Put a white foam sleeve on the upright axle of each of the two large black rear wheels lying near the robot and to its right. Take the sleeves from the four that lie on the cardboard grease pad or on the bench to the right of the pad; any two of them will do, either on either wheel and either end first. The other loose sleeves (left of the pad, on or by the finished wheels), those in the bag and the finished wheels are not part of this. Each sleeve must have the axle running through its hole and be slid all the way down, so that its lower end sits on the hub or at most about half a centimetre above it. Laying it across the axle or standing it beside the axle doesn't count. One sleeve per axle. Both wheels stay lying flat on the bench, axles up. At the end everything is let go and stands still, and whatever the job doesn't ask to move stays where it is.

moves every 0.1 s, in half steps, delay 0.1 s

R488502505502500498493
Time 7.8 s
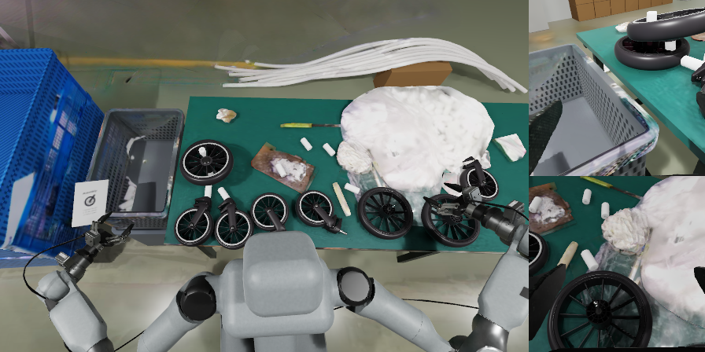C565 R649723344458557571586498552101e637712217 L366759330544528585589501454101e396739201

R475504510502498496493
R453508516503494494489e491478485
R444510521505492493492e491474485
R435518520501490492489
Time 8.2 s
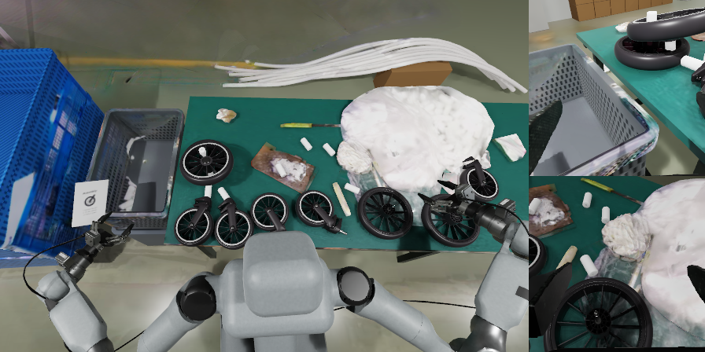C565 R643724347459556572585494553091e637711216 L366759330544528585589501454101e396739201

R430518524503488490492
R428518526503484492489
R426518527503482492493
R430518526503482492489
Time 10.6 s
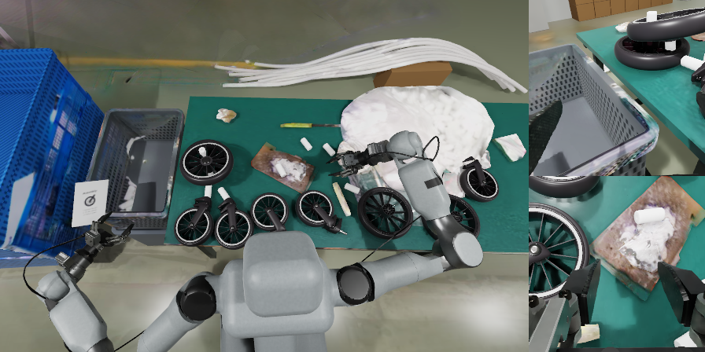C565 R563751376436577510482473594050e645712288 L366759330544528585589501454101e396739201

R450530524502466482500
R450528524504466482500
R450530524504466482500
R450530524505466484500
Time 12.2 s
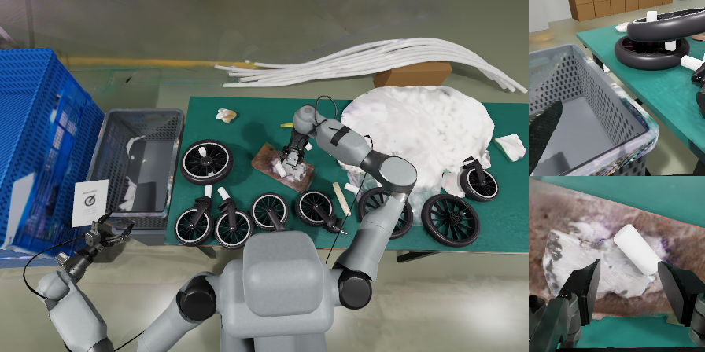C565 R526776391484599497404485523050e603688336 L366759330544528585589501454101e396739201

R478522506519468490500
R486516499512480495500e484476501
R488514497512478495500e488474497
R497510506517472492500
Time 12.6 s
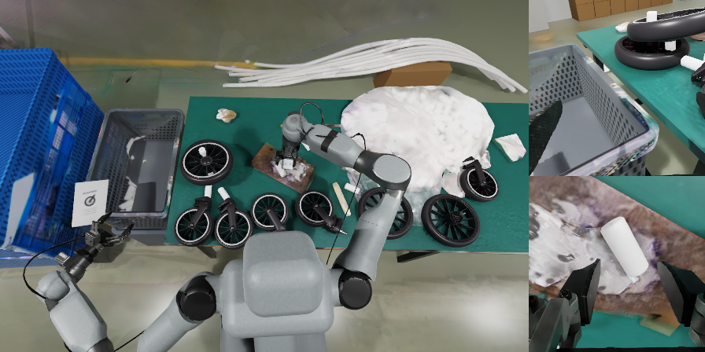C565 R522779393488599505401488505050e599686337 L366759330544528585589501454101e396739201

R492508497512480495500
R493508495512480497500
R494506503520472496500
R494504497512480499500
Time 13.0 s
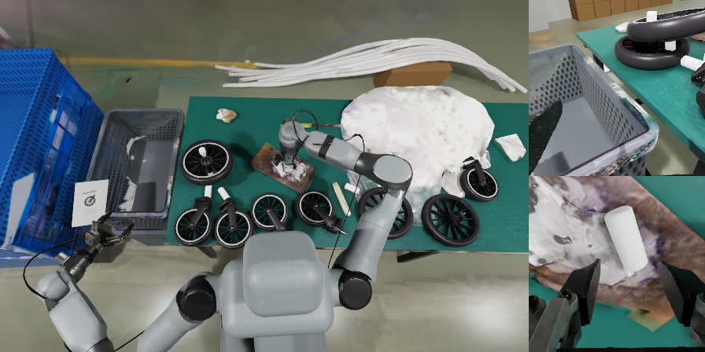C565 R522781395491598517401493485050e600684336 L366759330544528585589501454101e396739201

R489506493512480501500
R492508503520472500500
R489510493520466500500
R487510491520466500500e529504485
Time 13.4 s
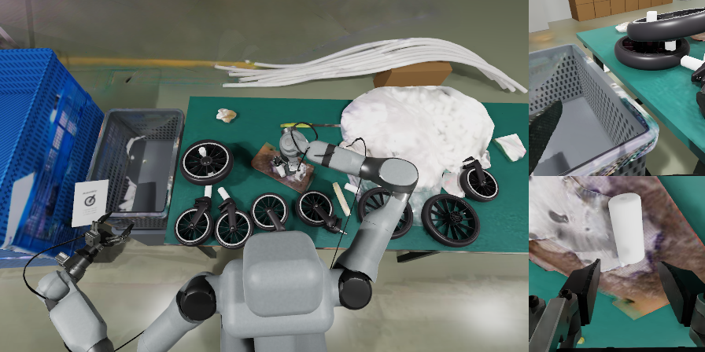C565 R521782396487595528406497467050e604686335 L366759330544528585589501454101e396739201

R491508491510480501500e515496491
R501506490
hold
hold
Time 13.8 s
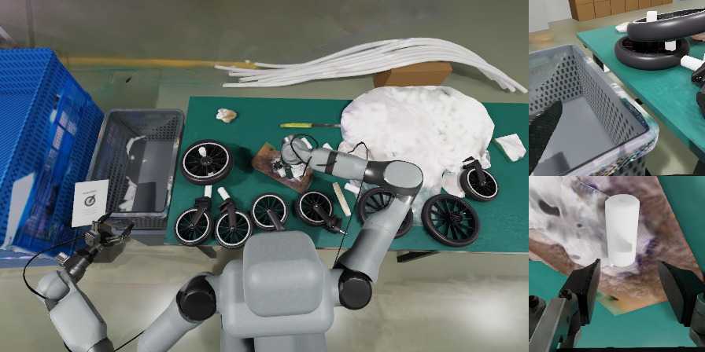C565 R519783395483593532410499456050e607686333 L366759330544528585589501454101e396739201

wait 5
R506518497
R512530495
R511534491
R503528494e494490501
R500524496e488484501
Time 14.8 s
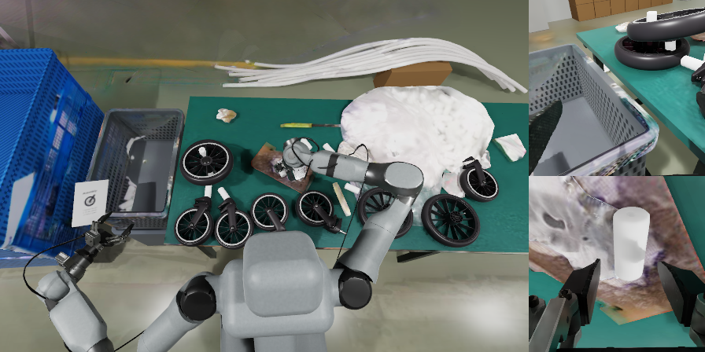C565 R521788394483593532410499456050e608688333 L366759330544528585589501454101e396739201

R504520500
R502516500
R498516498
R498516498e488486503
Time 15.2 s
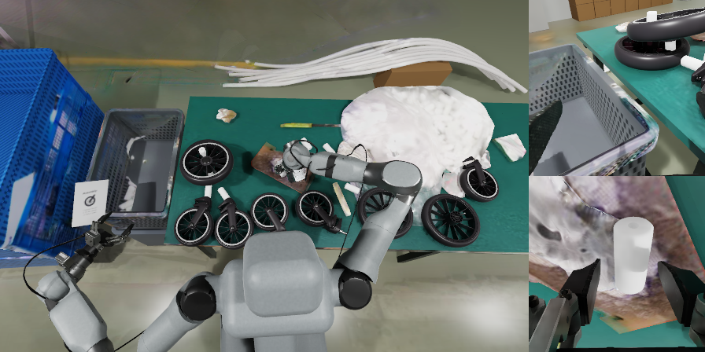C565 R522791394483593532410499456050e606686333 L366759330544528585589501454101e396739201

R498514498e486480501
R502510502502500500460
R500510502502500500460
R500508500500500500461
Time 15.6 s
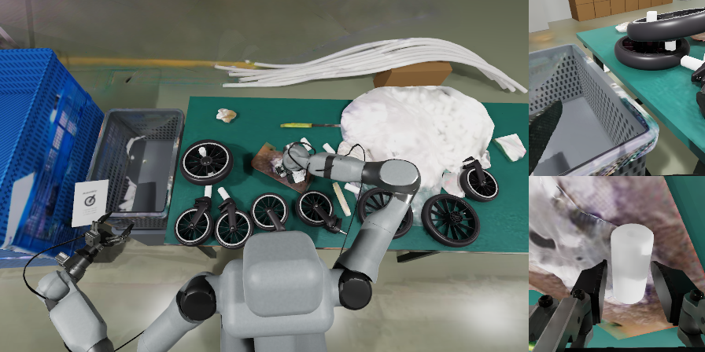C565 R521794394483593533410499456031e605685334 L366759330544528585589501454101e396739201

R500506498498500500478e492492501
R500504498498500500478e492492501
R500502498500502500478
hold
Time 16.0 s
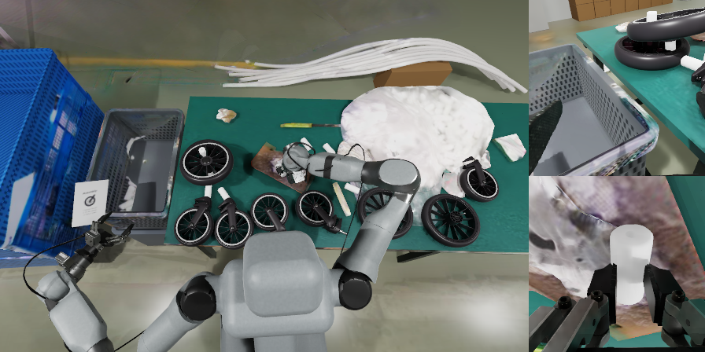C565 R521794394483593533410499455023e604684334 L366759330544528585589501454101e396739201

hold
hold
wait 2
R500480498
R500458498
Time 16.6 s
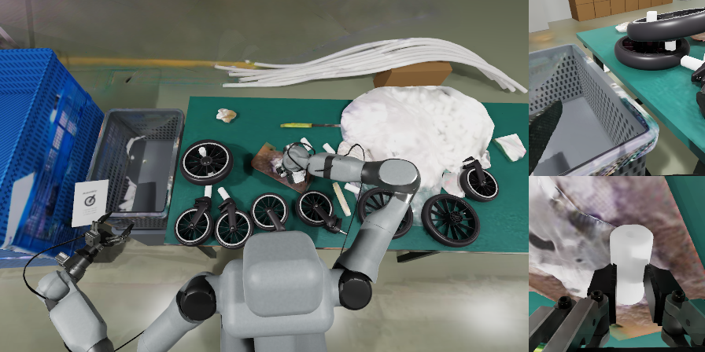C565 R521794394483593533410499456023e604683333 L366759330544528585589501454101e396739201

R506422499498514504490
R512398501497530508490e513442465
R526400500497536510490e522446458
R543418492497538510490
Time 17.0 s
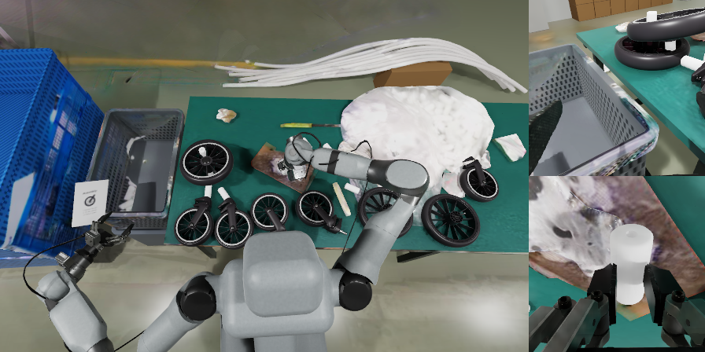C565 R523783392484594530406495467023e606677330 L366759330544528585589501454101e396739201

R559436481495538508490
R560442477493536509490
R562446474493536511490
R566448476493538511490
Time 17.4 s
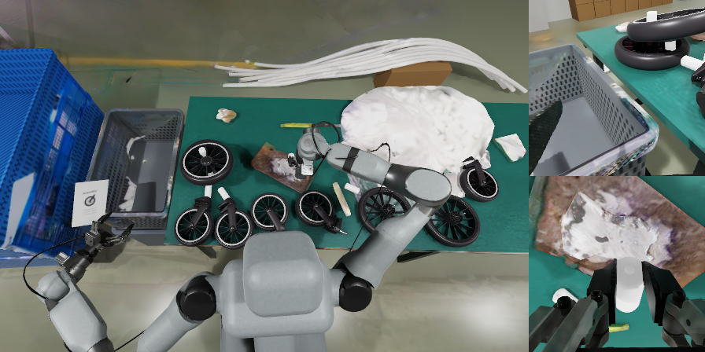C565 R534768387486595529401486497016e615671319 L366759330544528585589501454101e396739201

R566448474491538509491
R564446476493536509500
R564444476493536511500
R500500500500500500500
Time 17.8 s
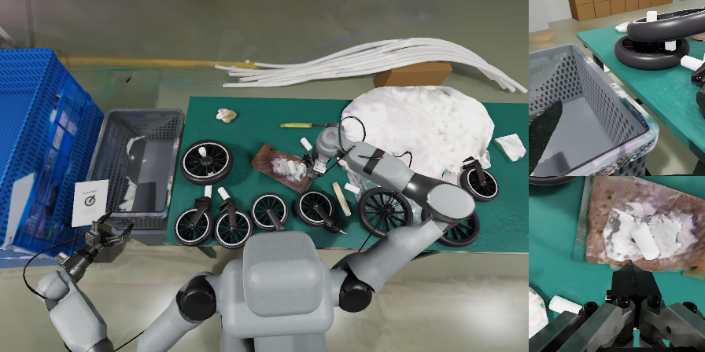C565 R548758381487596525405481526000e624670309 L366759330544528585589501454101e396739201

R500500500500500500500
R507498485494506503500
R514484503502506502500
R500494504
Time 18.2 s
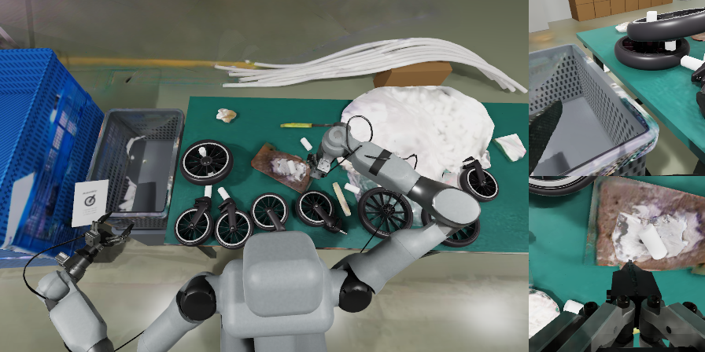C565 R549758379487596524406480529000e626671306 L366759330544528585589501454101e396739201

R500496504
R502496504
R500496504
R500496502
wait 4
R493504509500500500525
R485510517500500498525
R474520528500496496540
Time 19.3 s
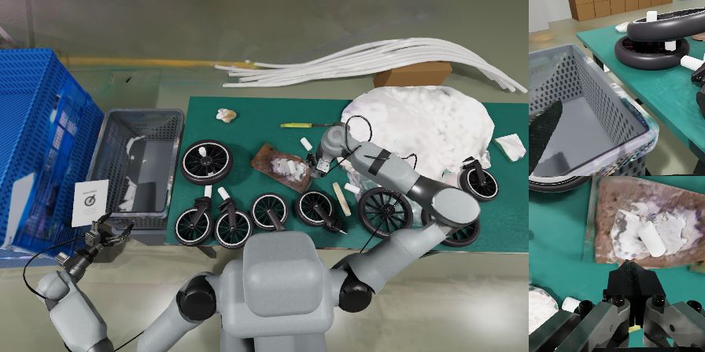C565 R549758381488596525406481528012e625670308 L366759330544528585589501454101e396739201

R469528537499492494530
R467538539499488492519
R465546541499486492507
R467552539499482492500
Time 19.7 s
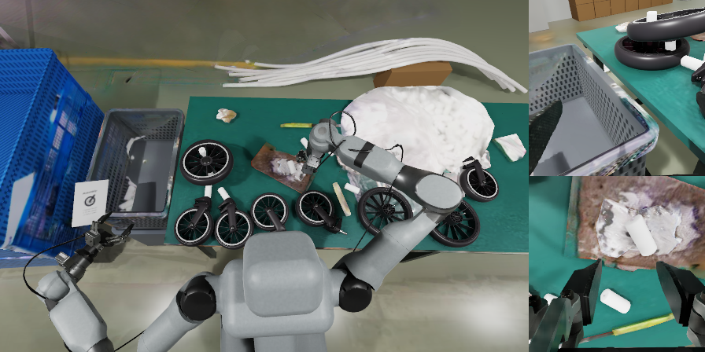C565 R542763388491597524404485522048e617669316 L366759330544528585589501454101e396739201

R471554535499480492500
R484534520498488496500
R487532513500488496500
R485534517502482496500
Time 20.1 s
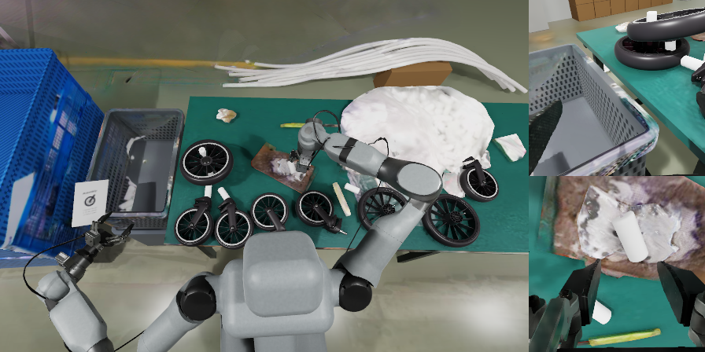C565 R538772394492597524401490510049e609671324 L366759330544528585589501454101e396739201

R483538512500482496500
R493522509498492498500
R494518505500488496500
R495520507502482496500
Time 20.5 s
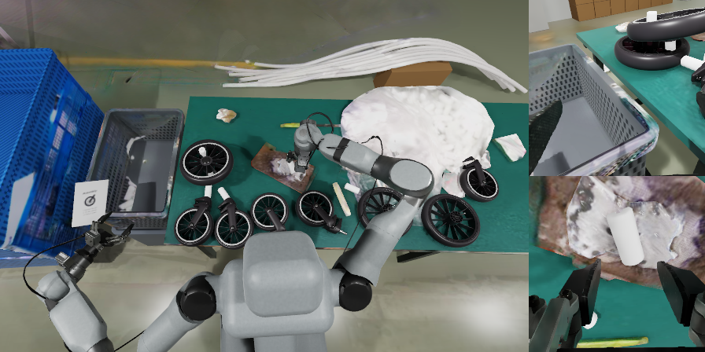C565 R536777396493597523400492500049e606673328 L366759330544528585589501454101e396739201

R492522503500482496500
R494520503500484496500
R494512503500490498500
R496512500500488498500
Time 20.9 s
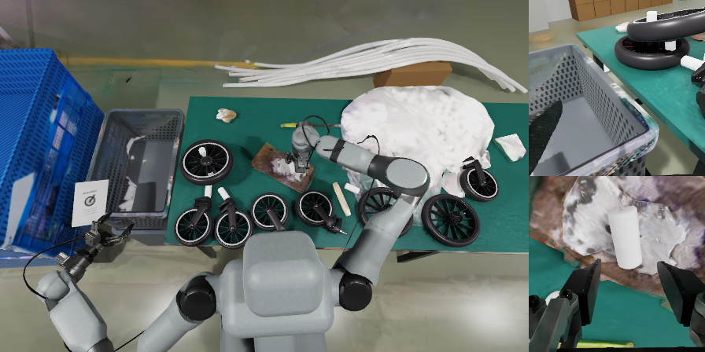C565 R535781397493597523401496488049e605675329 L366759330544528585589501454101e396739201

R496512502502482496500
R496514500502480496500
R494514501500480498500
R496510496500490500500
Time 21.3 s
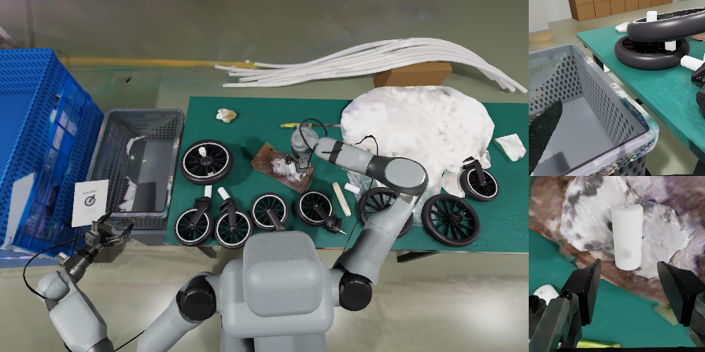C565 R534782398492597524403499475049e605676330 L366759330544528585589501454101e396739201

R500506498
Re494494501
Re492494501
hold
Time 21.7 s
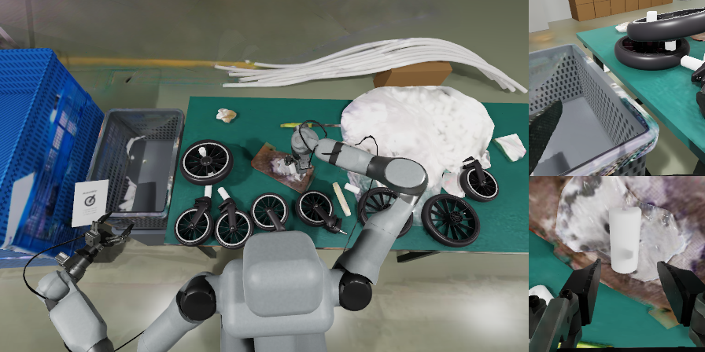C565 R534783397491597524404498473049e605676330 L366759330544528585589501454101e396739201

hold
hold
R502520498498500498500
R504534496
R506532497
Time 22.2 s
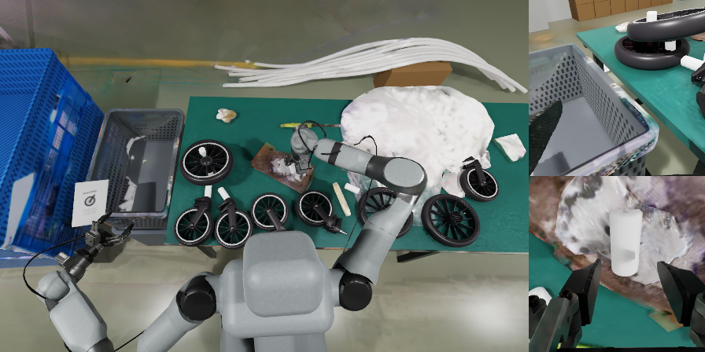C565 R534785397492597524404499473049e604677331 L366759330544528585589501454101e396739201

R504528498
R502524500e488496505
R502524498e486492503
R504516502
